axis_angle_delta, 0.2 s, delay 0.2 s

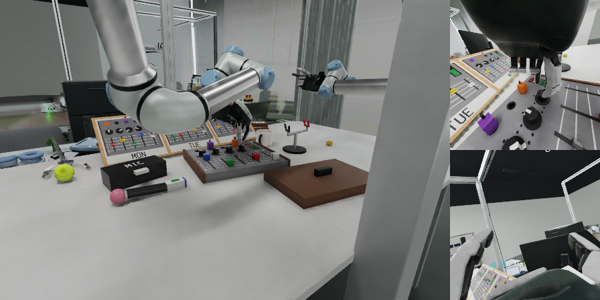R 771 -800 395, 59 71 37, 80 -53 -27, 94, tips 37 78 213, 34 190 206, 11 102 144, -14 105 142, -31 108 141. L 500 -131 90, 0 0 -100, 55 -83 0, 44, tips -31 94 213, -33 150 214, -14 98 148, 10 103 143, 26 109 141. Camera -361 557 398, 78 -54 -31, -57 -82 0

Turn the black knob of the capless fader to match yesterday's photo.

right middle: 0.0 0.0 0.0
left position: -0.2 0.6 0.8; rotation: 0.19 0.44 0.88 10.9; gripper: 5.1; thumb: 0.0 0.0 0.0; index: 0.0 -0.1 0.0
